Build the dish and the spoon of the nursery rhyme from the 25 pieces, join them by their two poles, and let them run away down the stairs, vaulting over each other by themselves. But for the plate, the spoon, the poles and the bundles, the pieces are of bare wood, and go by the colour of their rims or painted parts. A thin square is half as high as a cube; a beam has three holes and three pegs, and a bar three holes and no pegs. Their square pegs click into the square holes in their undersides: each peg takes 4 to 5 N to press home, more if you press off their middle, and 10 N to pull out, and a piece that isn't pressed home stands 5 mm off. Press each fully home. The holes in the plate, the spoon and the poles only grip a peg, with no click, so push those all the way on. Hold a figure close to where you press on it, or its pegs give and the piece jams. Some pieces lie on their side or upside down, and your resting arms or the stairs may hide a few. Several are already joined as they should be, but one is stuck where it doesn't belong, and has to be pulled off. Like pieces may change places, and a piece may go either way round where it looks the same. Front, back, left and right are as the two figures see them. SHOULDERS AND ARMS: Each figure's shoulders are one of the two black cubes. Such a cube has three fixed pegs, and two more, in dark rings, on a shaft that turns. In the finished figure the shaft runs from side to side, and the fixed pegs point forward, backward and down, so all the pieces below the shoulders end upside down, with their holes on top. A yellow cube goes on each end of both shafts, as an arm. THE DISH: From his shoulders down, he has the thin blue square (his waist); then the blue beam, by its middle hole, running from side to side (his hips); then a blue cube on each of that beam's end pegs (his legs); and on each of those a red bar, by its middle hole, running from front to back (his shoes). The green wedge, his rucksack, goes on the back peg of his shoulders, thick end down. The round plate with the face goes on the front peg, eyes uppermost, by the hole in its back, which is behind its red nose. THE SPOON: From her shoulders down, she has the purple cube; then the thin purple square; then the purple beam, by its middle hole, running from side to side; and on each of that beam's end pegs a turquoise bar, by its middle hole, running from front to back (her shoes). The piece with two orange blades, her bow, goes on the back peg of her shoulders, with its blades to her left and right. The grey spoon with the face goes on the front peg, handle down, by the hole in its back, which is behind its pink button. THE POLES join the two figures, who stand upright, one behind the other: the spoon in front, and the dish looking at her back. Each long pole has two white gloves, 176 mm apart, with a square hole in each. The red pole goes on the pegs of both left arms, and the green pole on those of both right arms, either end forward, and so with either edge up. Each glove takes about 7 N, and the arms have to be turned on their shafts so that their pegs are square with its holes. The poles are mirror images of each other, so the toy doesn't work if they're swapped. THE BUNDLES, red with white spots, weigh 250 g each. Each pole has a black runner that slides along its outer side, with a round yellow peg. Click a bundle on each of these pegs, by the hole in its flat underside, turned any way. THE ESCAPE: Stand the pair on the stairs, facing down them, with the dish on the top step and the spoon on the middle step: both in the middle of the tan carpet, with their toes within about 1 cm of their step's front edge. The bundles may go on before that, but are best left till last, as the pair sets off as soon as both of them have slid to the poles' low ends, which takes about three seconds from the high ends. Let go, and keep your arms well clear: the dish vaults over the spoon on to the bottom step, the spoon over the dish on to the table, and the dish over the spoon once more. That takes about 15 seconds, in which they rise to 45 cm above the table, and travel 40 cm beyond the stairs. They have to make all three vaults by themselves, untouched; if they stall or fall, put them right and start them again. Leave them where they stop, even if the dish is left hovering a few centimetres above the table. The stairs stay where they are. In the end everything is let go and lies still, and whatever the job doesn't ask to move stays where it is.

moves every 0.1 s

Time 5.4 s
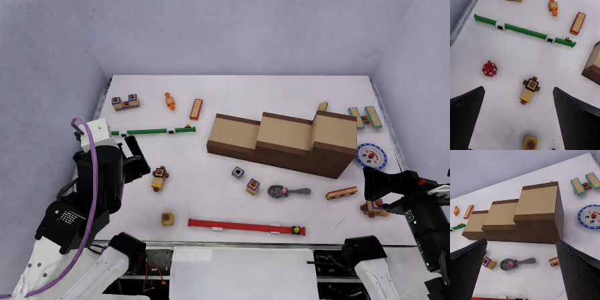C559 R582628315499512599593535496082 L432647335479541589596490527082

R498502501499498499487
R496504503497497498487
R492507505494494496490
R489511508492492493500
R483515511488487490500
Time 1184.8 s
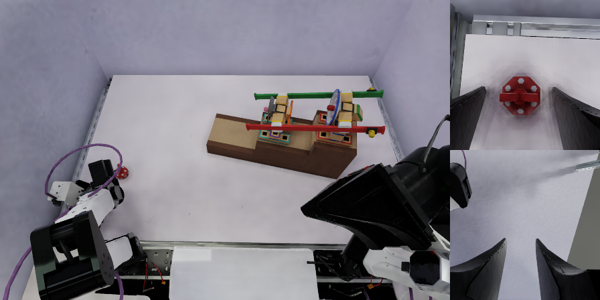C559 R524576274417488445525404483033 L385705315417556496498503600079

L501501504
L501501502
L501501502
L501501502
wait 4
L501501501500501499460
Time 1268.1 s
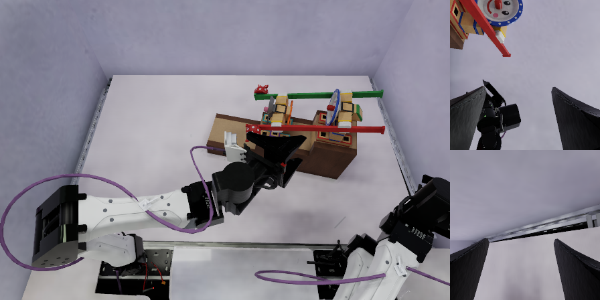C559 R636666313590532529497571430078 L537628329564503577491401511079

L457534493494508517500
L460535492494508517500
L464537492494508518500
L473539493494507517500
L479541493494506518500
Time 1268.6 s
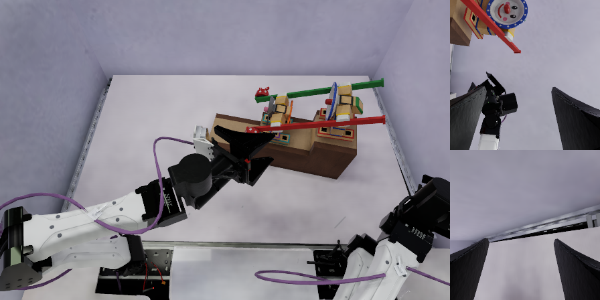C559 R636666313590532529497571430078 L521624328569505573493401513079

L484544493494506518500
L485543494495505517500
L486541495495504516500
L488538496495503515500
L492537497496503514500
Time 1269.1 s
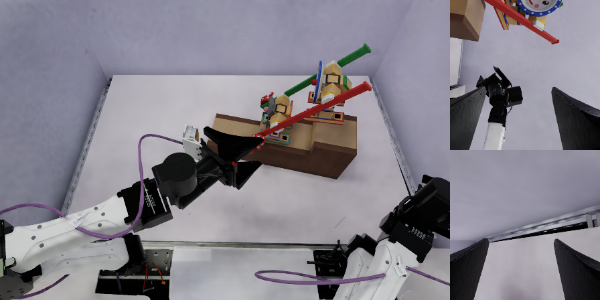C559 R636666313590532529497571430078 L515626326572509569498401514079

L493538498496502514500
L493538498496502514500
L492537498495502514500
L492535498495502513500
L494535499496501513500
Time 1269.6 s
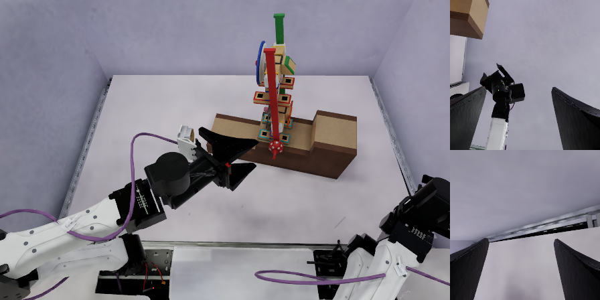C559 R636666313590533529497571430078 L512626325573510568500401515079

L497536499496501513500
L499537501496501513500
L499536501496501513500
L499535501496500512500
L499535501496500512500
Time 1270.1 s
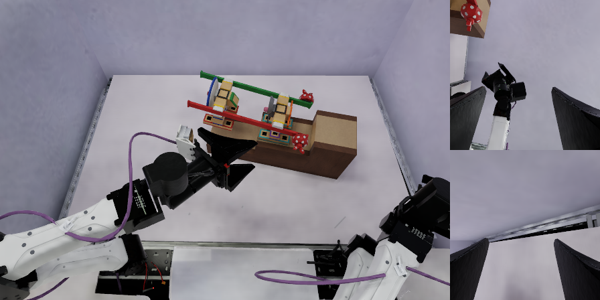C559 R636666313590533529497571430078 L512626325573511567501401515079

L499534501496500512500
L499534501496500512500
L499534501496500511500
L499533501496500511500
L499533501496500511500
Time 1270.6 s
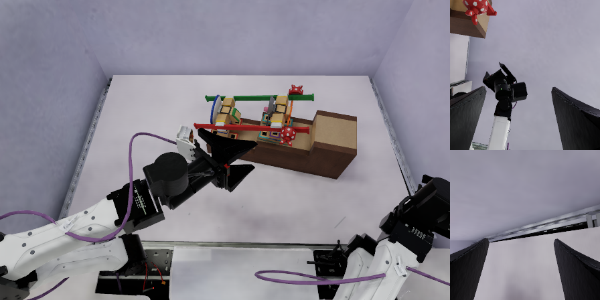C559 R636666313590533529497571430078 L512627325573511567501401515079

L499532502496500511500
L500532501496500511500
L499532502496500511500
L499532502496500511500
L499532502496500511500
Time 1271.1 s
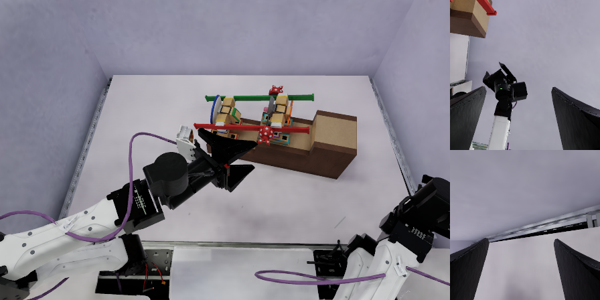C559 R636666313590533529497571430078 L512627325573511567502401515079

L499532502496500511500
L499532502496500511500
L500530501496500510500
L500527501497500509500
L500525501497500509500
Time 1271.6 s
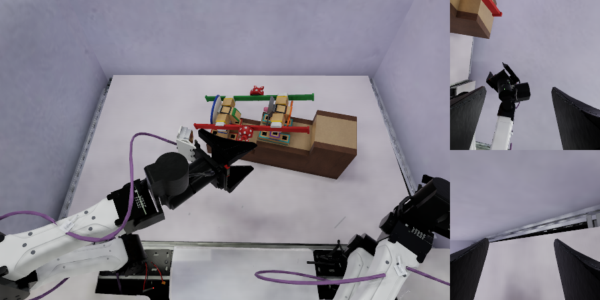C559 R636666313590533529497571430078 L512629325573513567504401516079

L500525501497500509500
L500524501497500508500
L500523501497500508500
L500523501497500508500
L500523501497500508500
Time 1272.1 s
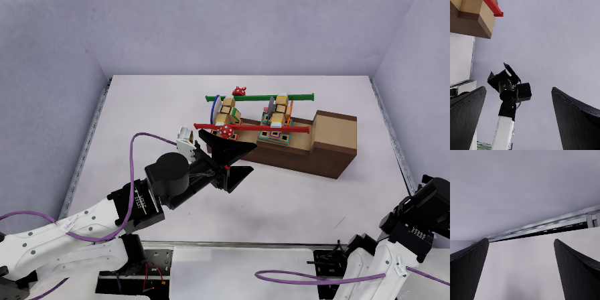C559 R636666313590533529497571430078 L512629325573514567504401516079

L500523501498500508500
L500522501498500508500
L500522501498500508500
L500522501497500508500
L500522501497500507500
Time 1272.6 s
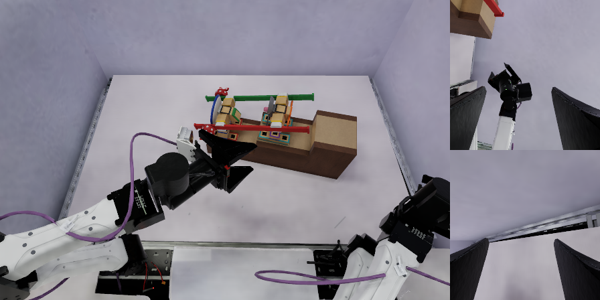C559 R636666313590533529497571430078 L512629325573514567505401516079

L500522501497500507500
L500522501497500507500
L500522501497500507500
L500500500500500500500
L500500500
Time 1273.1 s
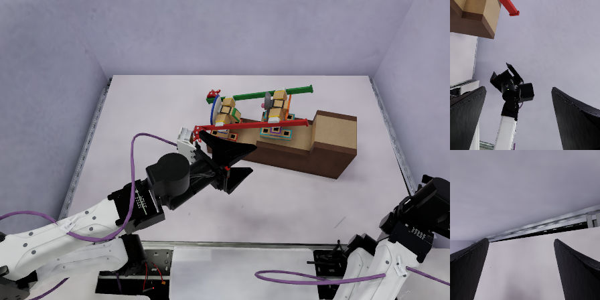C559 R636666313590533529497571430078 L512631325573515567506402516079

L500497500
L500497500
L500497500
L500497500
L500497500
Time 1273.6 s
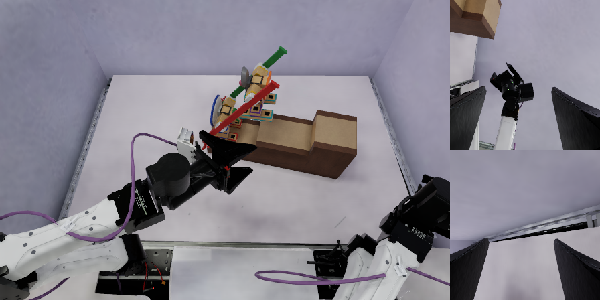C559 R636666313590533529497571430078 L512631325573515567506402516079

L500497500
L500497500
L500501500
L500504501
L499508501
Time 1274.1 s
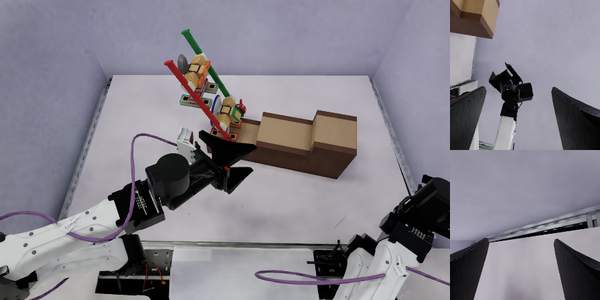C559 R636666313590533529497571430078 L512631325573514567505401516079

L499511501499500501500
L499510501
L499508501
L499506501
L499504501
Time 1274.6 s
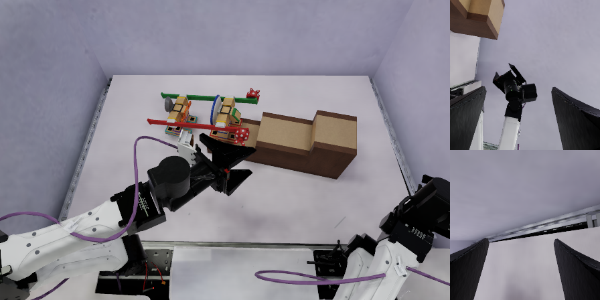C559 R636666313590533529497571430078 L511634325573516567506402517079

L499502500
hold
hold
L500502500
L500503501
